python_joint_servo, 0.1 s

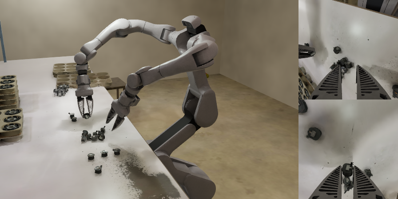R joints 39 -27 -141 -69 -101 22 -48, 458 -120 76, 3 37 -93, -95 29 8, 33. L joints -41 68 133 -120 15 -8 -33, 369 109 95, 32 -43 -84, -36 77 -53, 45. Base. Camera 751 1663 820, -34 -88 -34, -93 36 0
right.servo_j([0.678, -0.466, -2.458, -1.204, -1.769, 0.387, -0.832])
right.gripper.move(0.033)
left.servo_j([-0.716, 1.181, 2.320, -2.102, 0.255, -0.135, -0.570])
left.gripper.move(0.045)
base.move(0.000, 0.000, 0.000)

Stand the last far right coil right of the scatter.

right.servo_j([0.677, -0.570, -2.411, -1.245, -1.527, 0.573, -0.683])
right.gripper.move(0.018)
left.servo_j([-0.720, 1.058, 2.312, -2.155, 0.376, -0.076, -0.626])
base.move(0.000, 0.000, -0.001)
